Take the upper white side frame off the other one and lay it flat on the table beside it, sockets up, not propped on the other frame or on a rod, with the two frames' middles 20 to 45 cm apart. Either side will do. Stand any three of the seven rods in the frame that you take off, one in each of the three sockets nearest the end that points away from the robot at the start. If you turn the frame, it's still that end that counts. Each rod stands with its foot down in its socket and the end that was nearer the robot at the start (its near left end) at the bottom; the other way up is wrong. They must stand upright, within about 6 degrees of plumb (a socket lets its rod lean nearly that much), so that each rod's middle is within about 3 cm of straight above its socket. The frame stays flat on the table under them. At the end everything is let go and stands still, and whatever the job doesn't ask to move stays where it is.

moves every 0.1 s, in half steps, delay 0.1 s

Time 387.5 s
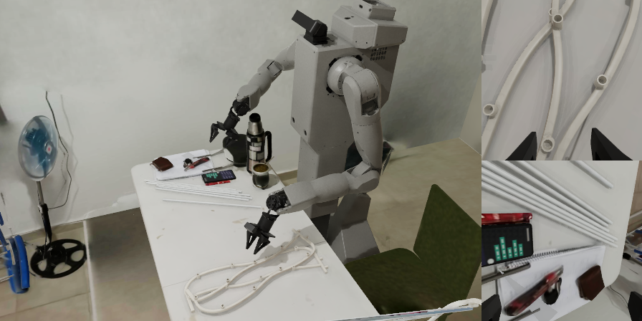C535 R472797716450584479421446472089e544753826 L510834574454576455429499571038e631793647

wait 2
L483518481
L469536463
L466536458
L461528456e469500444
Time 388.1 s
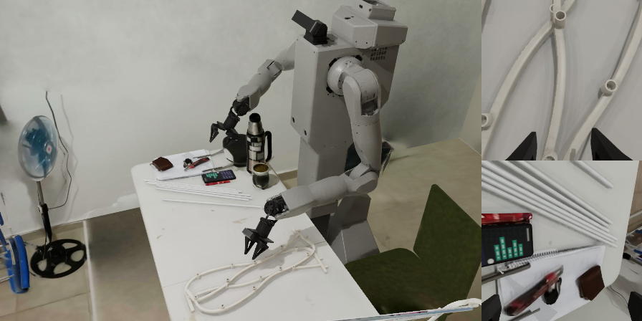C535 R472797716450584479421446472089e544753826 L507840570455577455429499571038e628794644

L458534457e466498441
L464532457
L480532474
L492540493
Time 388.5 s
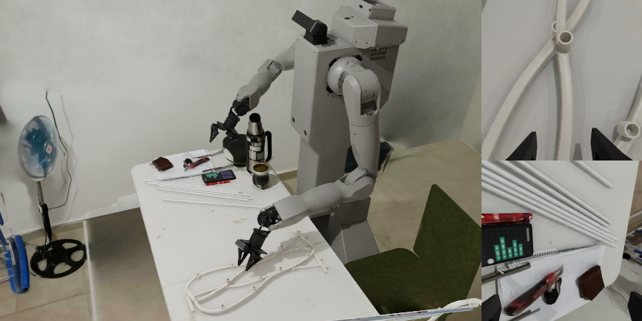C535 R472797716450584479421446472089e544753826 L501846562455577455429500571038e622794635

L497536501
L501530504
L499510502500500500462e504498489
L497500501498500499462e505498487
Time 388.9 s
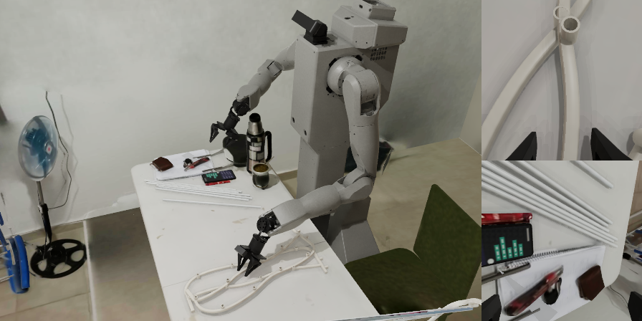C535 R472797716450584479421446472089e544753826 L501853562455577455429499570031e621794634

L499496497498500499476
L499498497500500500489
L498498499499500502489
L498498499499500502489
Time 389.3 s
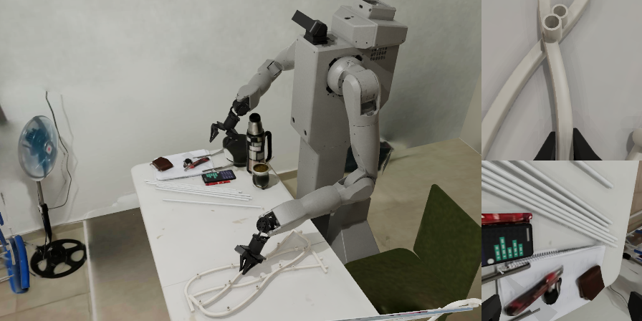C535 R472797716450584479421446472089e544753826 L501853562455577455429500571012e622793632

L498482499
L497468501
L497436501
L499416497
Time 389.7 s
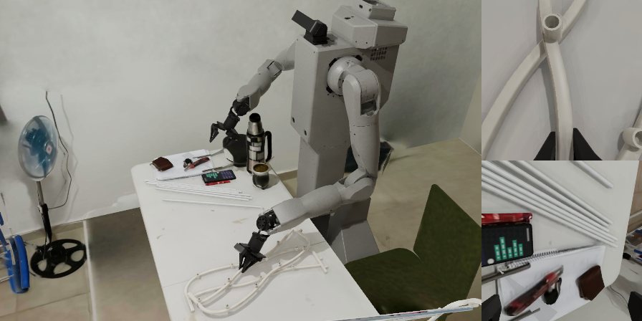C535 R472797716450584479421446472089e544753826 L500849562454577455430499571012e622793632

L498440499
L496478505e504498495
L499500504e503498492
L500504506
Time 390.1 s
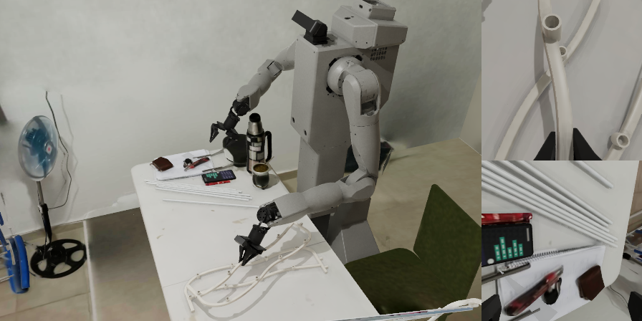C535 R472797716450584479421446472089e544753826 L500839561454576455429499571012e623793632

hold
L504498495
hold
hold
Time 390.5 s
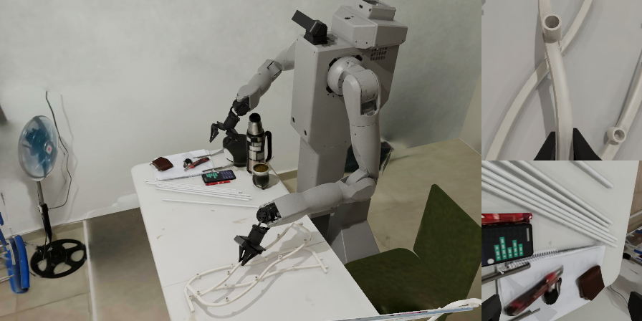C535 R472797716450584479421446472089e544753826 L500840562454577455430499571012e623793632

hold
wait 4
L492500529500506500490
L483500560500514500490
L478502579500518500490
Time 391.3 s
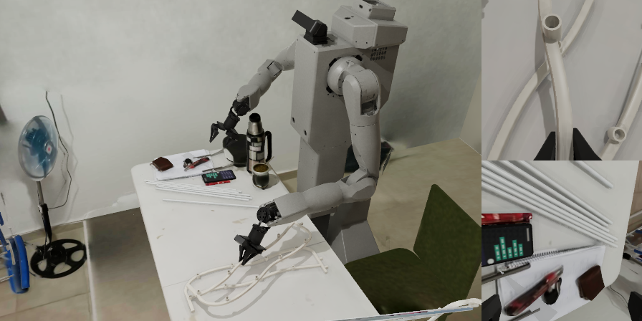C535 R472797716450584479421446472089e544753826 L500840564453576455431500572012e624793632

L487504555503512499490
L490504545501512498490e516494480
L485500554500514500490e517494472
L479498571500520500490
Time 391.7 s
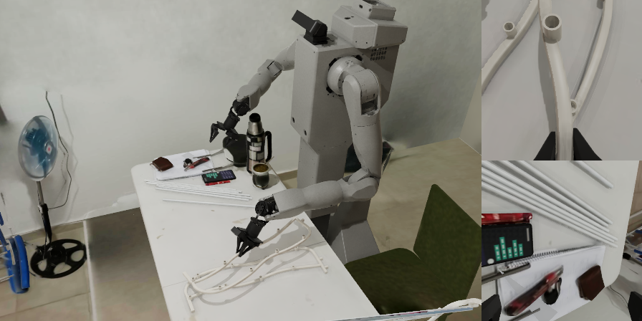C535 R472797716450584479421446472089e544753826 L496840576450577460438500578012e626793632

L489498543502512501490
L487502546502512501490
L485502560500514500490
L478502579500518500490e504496482
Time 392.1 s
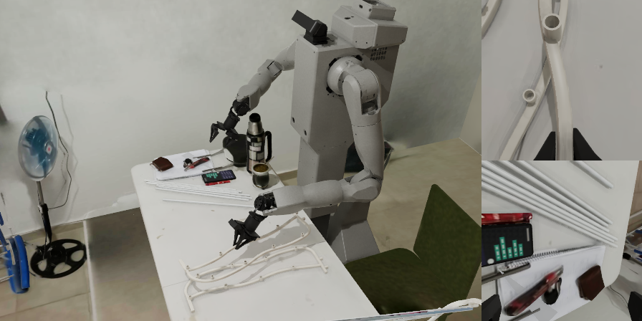C535 R472797716450584479421446472089e544753826 L493840585446576464445501584012e628792629

L484500556502512501490e504494476
L488500540500512500490
L481490534497512501490
L472492564499518502490
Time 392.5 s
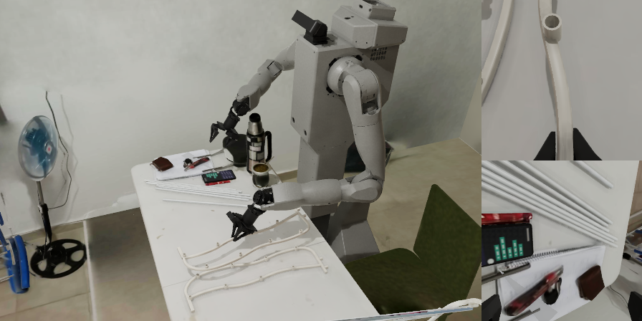C535 R472797716450584479421446472089e544753826 L491841597443577470454501589012e629792627

L480496555502512501490
L482498551502512501490e492496480
L480496556500514500490e488496474
L473494573500520500490
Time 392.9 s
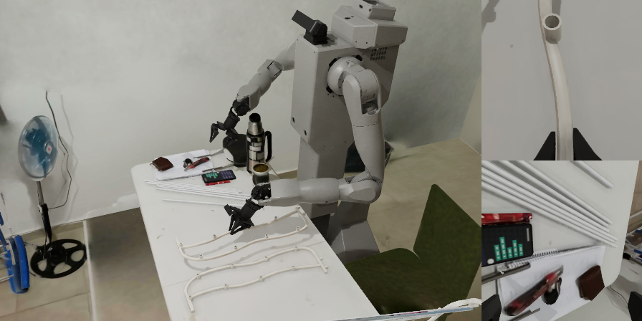C535 R472797716450584479421446472089e544753826 L488841609441577476462500593012e628791626

L481494540499512502490
L481498540501512503490
L480504556500518500490
L480504556502518501490e479494471
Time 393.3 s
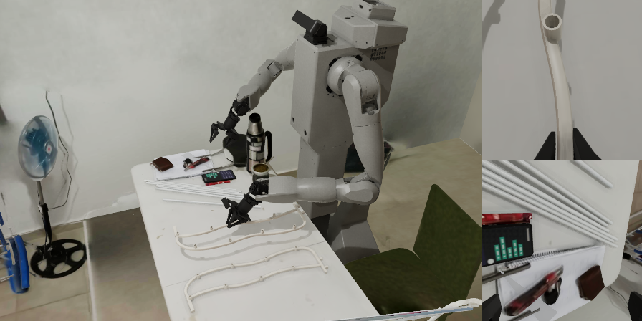C535 R472797716450584479421446472089e544753826 L485841619438576481472500596012e626791623

L484522537502510501490e481496476
L490534505
L491540495
L496536511
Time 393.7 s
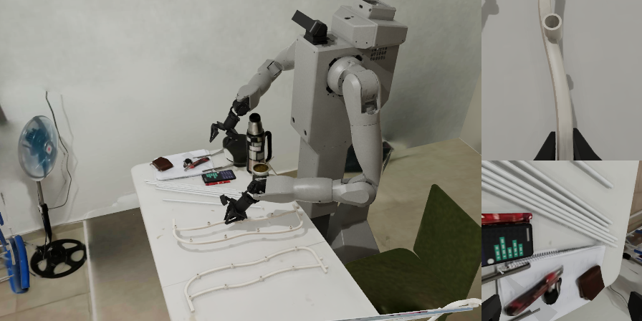C535 R472797716450584479421446472089e544753826 L482845626437576485478500597012e624791620

L496528518
L494512511e491498490
L494508506e490498488
L490508503
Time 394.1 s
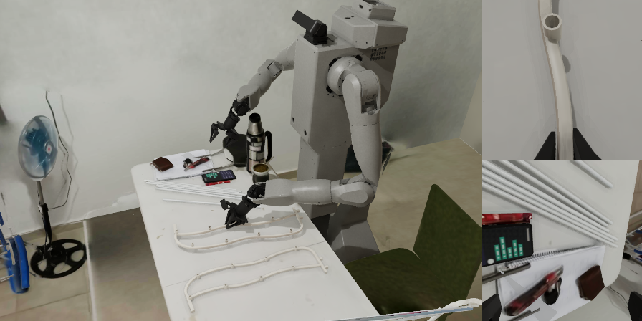C535 R472797716450584479421446472089e544753826 L483850628437577486478500598012e623791620

L497514497
L498518495
L497512501
L496508501
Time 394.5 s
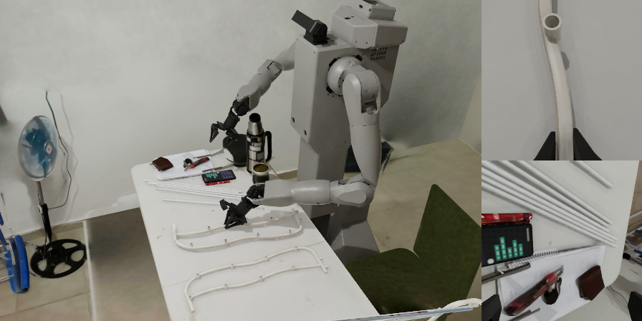C535 R472797716450584479421446472089e544753826 L482852628437576486478500597012e622791619

L495510502
L494506504500502500525
L496502505500502500525
L496500505502500501521
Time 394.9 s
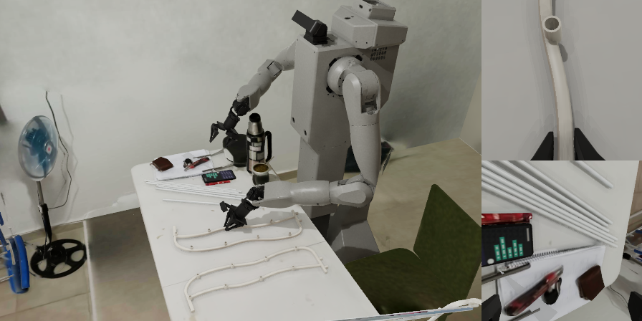C535 R472797716450584479421446472089e544753826 L482854627437576485478500597023e621791619

L498502506
L498502506
L501502504
L500504506
L500502506
L501502504
L501502504
L501504504
L501502504
L501502504
L501502504
L501502504
L501502504
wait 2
R492500480500492494491 L501472498
R485498460502484490491 L503442497
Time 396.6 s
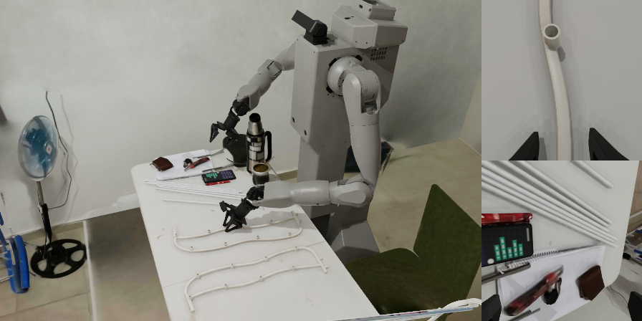C535 R473798716451585479420447470087e543754826 L482853628437576486478500598035e622791619

R474490448500482489495 L502422494
R466482436498478487491e458538440 L509438480498506512509
R466486430500474483491e451540429 L520460469497514525509
R477492447497484490494 L524486468496510516506
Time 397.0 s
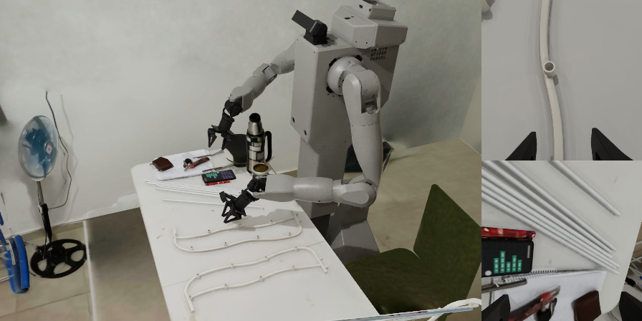C535 R469798707464590475420457458074e537757819 L480839628431571490481496598040e625789616

R475488446499482491491 L535498457495510515511
R479496441502476484491 L528486463497514526510
R475492451500482487495 L521486478497512520506
R466480441497484490490 L534498459495510515511
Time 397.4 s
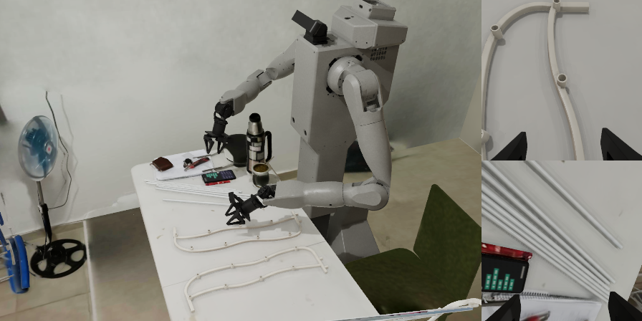C535 R466798697477593472423465447061e529762808 L485836622420559495491495599052e634784605

R474488437501476485490 L530488458497512525511
R480494450500484489495 L522490468497510520507
R472484441497484490491 L531498460496510518511
R479492439500476483491 L529486462499514525510
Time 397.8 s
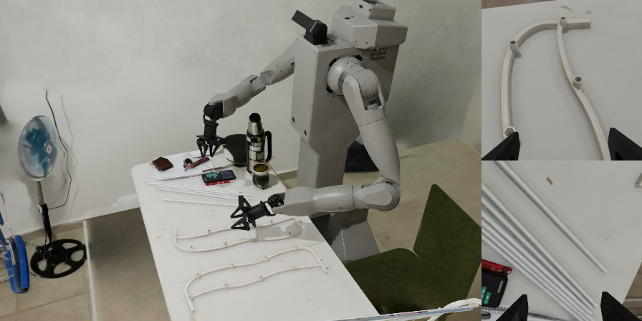C535 R462797688489595469428471437050e520764797 L489834616412547501499496600064e641779598

R477494453500482489495 L522490468498510518506
R476482444496484492491e452486451 L527502465495508513510
R485490452500482489491e451480454 L522494468498510518510
R475494457504482489494 L522488468499510521506
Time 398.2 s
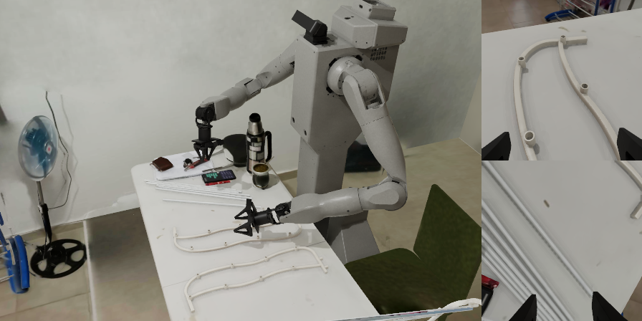C535 R460797678502595469435478428036e513763787 L493830610406533508507496600077e645774593

R476482466499490496500 L518500479497506509500
R487488470499492496491 L516504480497504508510
R496498475500490494491e471478481 L512496485498506510510
R494502475501490492495e466474483 L512496483498506510507
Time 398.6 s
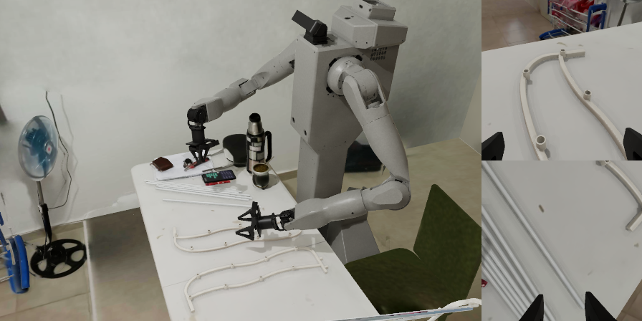C535 R456795673509595470439482423026e507761780 L495829607404524513513497599086e647772591

R484490479499494496500 L513500481498504506500
R478482484498496499500 L512500485498502506500
R489492483499494497500 L510498491500504506500
R499498480499494496500e477478487 L510500491500504506500
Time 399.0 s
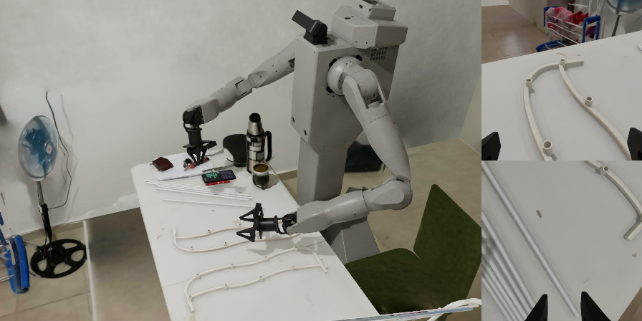C535 R454794670513595471442483420023e502757777 L497827605403518516516499599089e648771590

R499500480501494496500e474474490 L509502486498502506500
R489490490 L507502488
R482484498 L505502493
R494494498 L504502499
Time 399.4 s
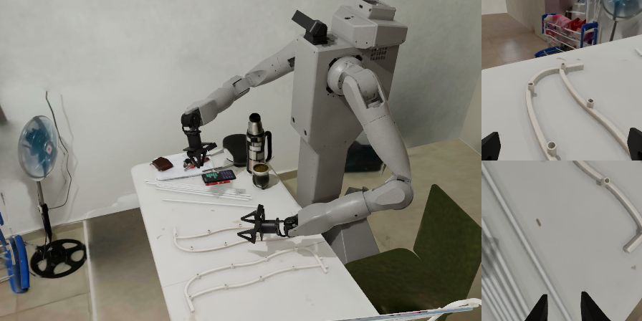C535 R454795666517594472445485418023e499755775 L498827603403515517517499599089e649771590

hold
hold
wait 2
R507510498501496498500e501500498
R524532492500490494500e501502496
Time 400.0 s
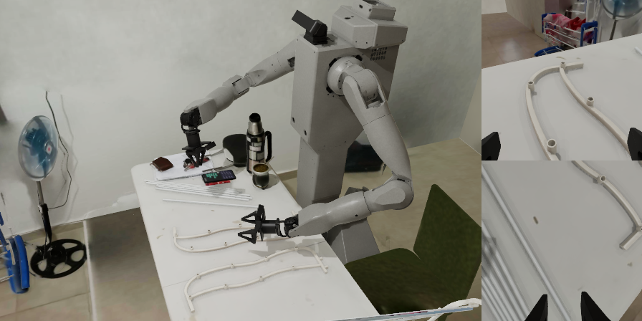C535 R454794666517594472445485418023e499754775 L498827603403515517517500599089e649771589

R549564484501482492500e501504492
R572590477502476488500e500504487
R591606478502470484500e500506483
R602614484502468482500e499506480
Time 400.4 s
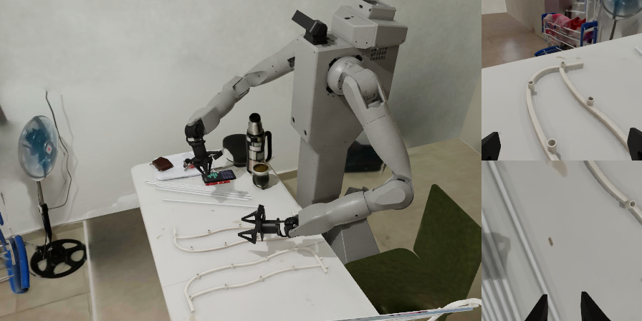C535 R465810664527593477456490411023e499755774 L498827603403515517517500599089e649771589

R606616496500470481500e498504482
R606614507501472479500e498502482
R601606520501474479500e497502484
R589592526502478482500e497502484
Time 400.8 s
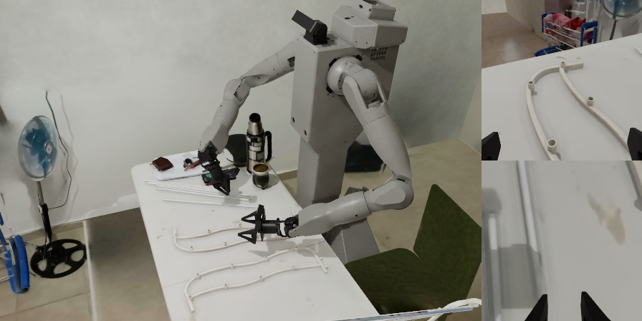C535 R489835665546588486476497403023e499756771 L498827603403515517517500599089e649771589

R573570527501482485500e496500488
R552550521500488487500e497498490
R524524511498494493500e496498492
R501506498e496498494
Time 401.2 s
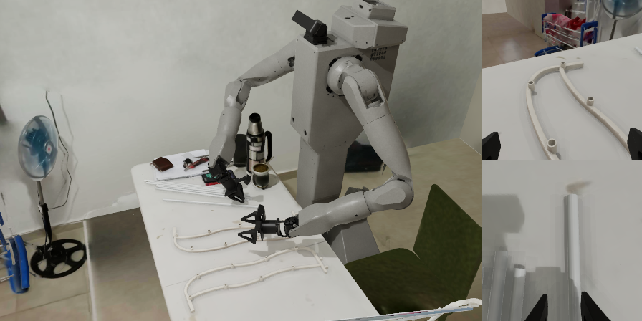C535 R504850672556582494488501401023e499757769 L498827603403515517517500599089e649771589

R494496494
R496494494
R498496495
R498496495
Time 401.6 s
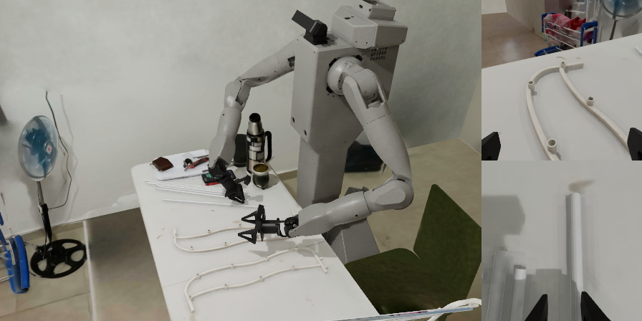C535 R504850672556582493488500401023e499757769 L498827603403515517517500599089e649771589

R496496494
R498496495
R498496495
R498496495
R496496494
R498496495
R498498495
R497498497
R498498495
R507500488
R514502478500498500500
R514510479
R509516488e516520486
R503518499e518520496
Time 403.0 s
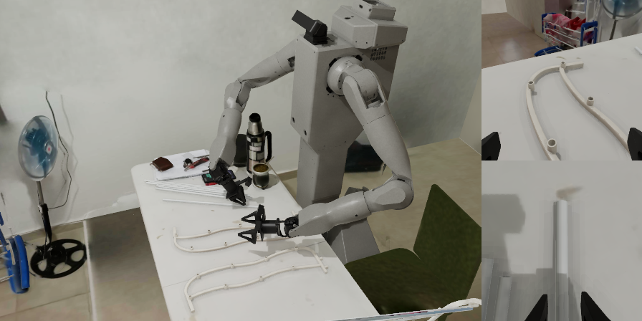C535 R505851668556582493489500401023e499758767 L498827603403515517517500599089e649771589

R507520505
R509516505
R501510503
R501508496
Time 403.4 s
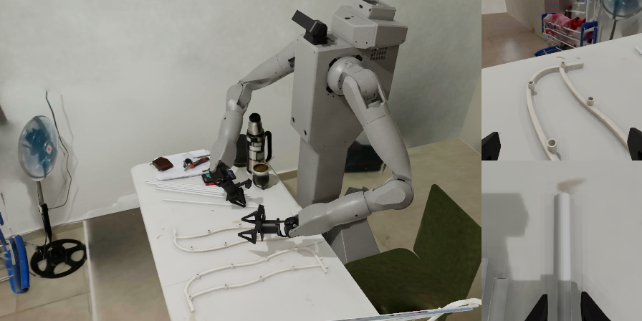C535 R505854669557582493488500401023e502760766 L498827603403515517517500599089e649771589

R501508496
R503508497
R504510499
R504508499500500500476
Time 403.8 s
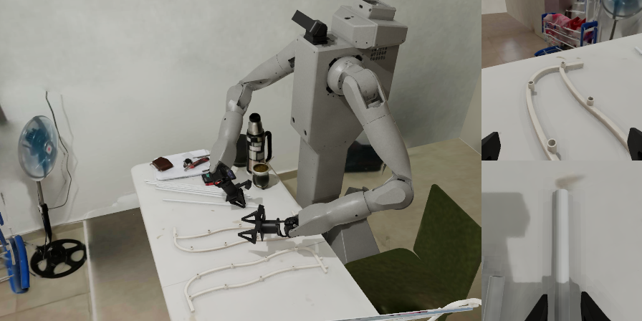C535 R505855669557582494489500401023e502761765 L498827603403515517517500599089e649771589

R504508499500500500476
R503508491497504501488
R502508488496504501491
R504508489496504501491
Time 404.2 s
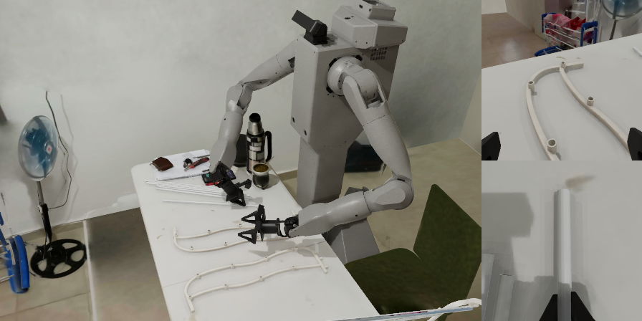C535 R505855670557582496491502400009e502761765 L498827603403515517517500599089e649771589

R502508488496504501491
R502490488495504502491
R504474489496504501491
R501440492
R499410502
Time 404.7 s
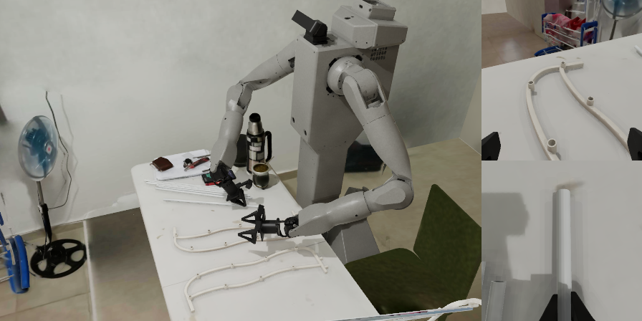C535 R507852669557582494489500401009e501760766 L498827603403515517517500599089e649771589

R485434501
R480472501
R490498503
R504506506
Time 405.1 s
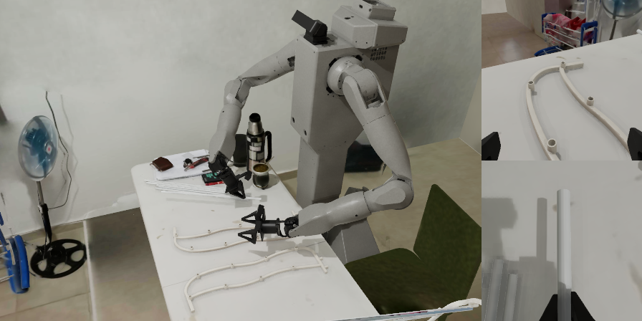C535 R505841668557582492488499401009e499756770 L498827603403515517517500599089e649771589

R503504503
hold
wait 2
R481494476496492511491
R464486453493484521491
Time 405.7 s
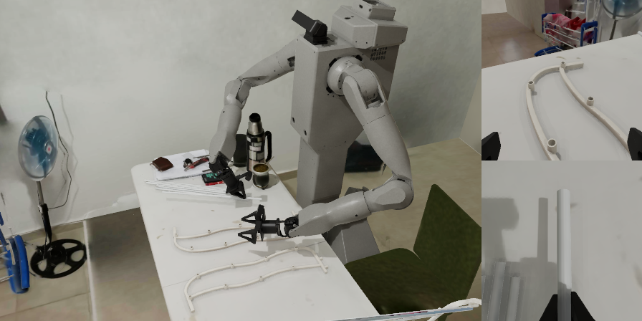C535 R505842669556583493489500401009e499756769 L498827603403515517517500599089e649771589

R467480445491484520491
R460474434487484519491
R455478437488482521491
R462482446489484519491
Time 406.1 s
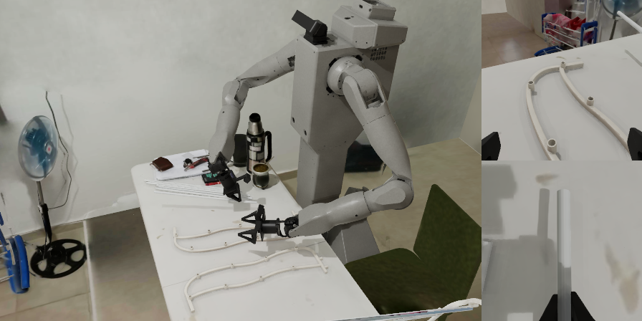C535 R498840660545589495501494400009e496755763 L498827603403515517517500599089e649771589

R464478440489484519491
R460480441488482521491
R463484448491484518491
R464478442489484519491
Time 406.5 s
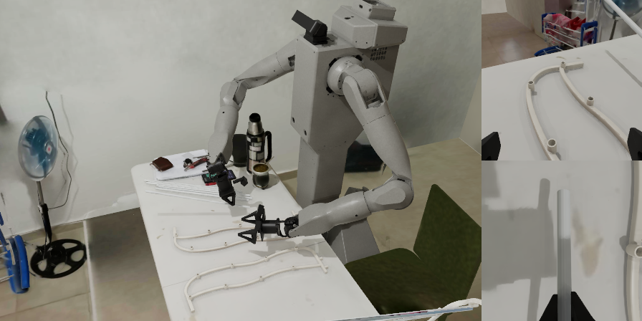C535 R491838651532594493514488402009e493752755 L498827603403515517517500599089e649771589

R459480438488480521491
R466482447491484518491e498498463
R465478443491484520491e499498461
R462480440488482521491
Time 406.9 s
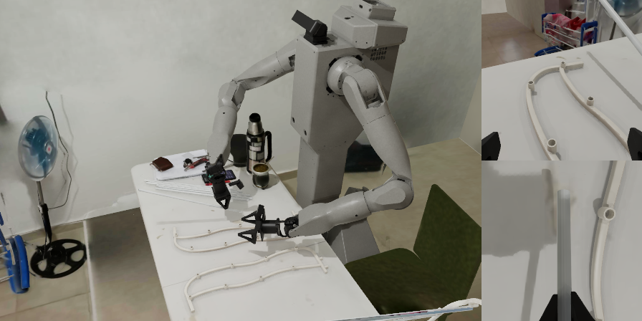C535 R482834641520598490527485405009e492750748 L498827603403515517517500599089e649771589

R472486447490484516491
R467482445491484518491
R456478439489482524491
R462478446491484520491
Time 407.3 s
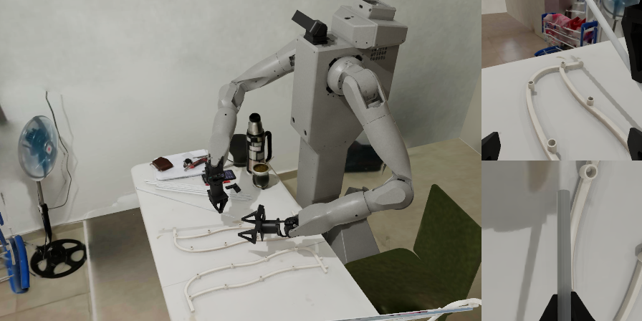C535 R476833631508599486540484410009e491749742 L498827603403515517517500599089e649771589

R467478443489482517491
R462480441489480519491e500492464
R465482451491484518491e501496468
R469480446491486518491
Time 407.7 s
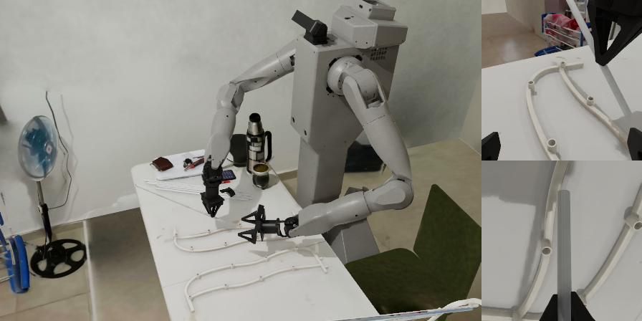C535 R468830621496598480553485416009e490747735 L498827603403515517517500599089e649771589

R462480440490482522491
R467480445491484518491
R465476445489484517491
R460476441488482521491
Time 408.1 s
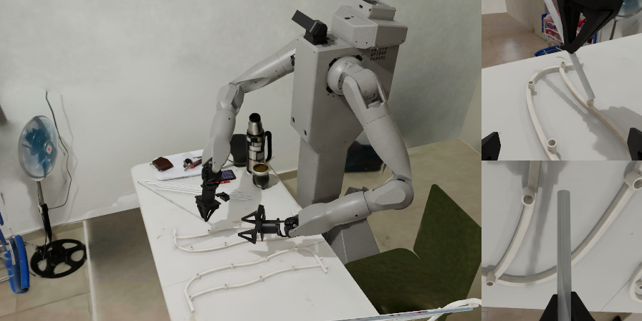C535 R462827611486595472563487424009e490745728 L498827603403515517517500599089e649771589

R462482452493484521491
R465478445490482522491e508496467
R460478441487480525491e510500465
R476488460492488516491
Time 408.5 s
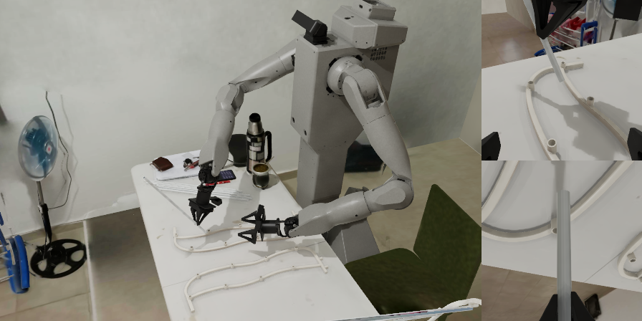C535 R453823601475589463575494434009e490742723 L498827603403515517517500599089e649771589

R484500469493488512491
R476498468490484516491
R471494464490486516491e513510481
R477488475492492510491e515518488
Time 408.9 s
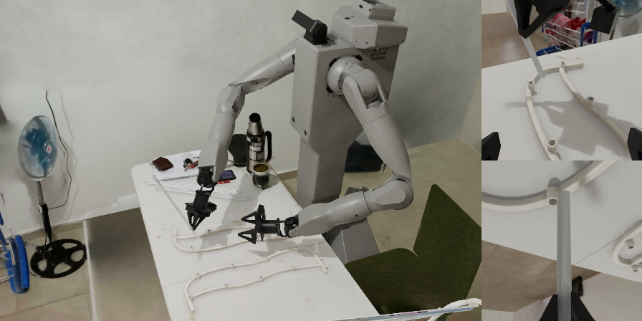C535 R449824595470584455581499442009e491742719 L498827603403515517517500599089e649771589

R491504488492494505491
R503528503493492502491
R501528504492492504491
R493518502492494504491e514524509
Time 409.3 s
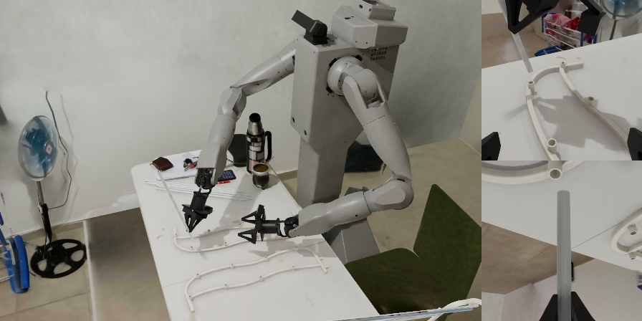C535 R447824591469580448585499447009e493745718 L498827603403515517517500599089e649771589

R485514505494496504491e514526509
R489520507495496502491
R498524506495494502491
R496514505
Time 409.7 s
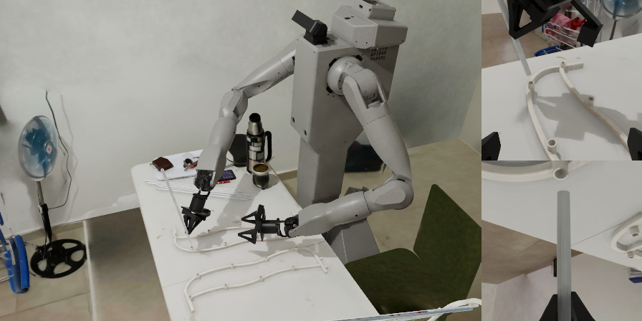C535 R446827592468576443587500451009e495748719 L498827603403515517517500599089e649771589

R495504502
Re505510504
Re505508504
hold
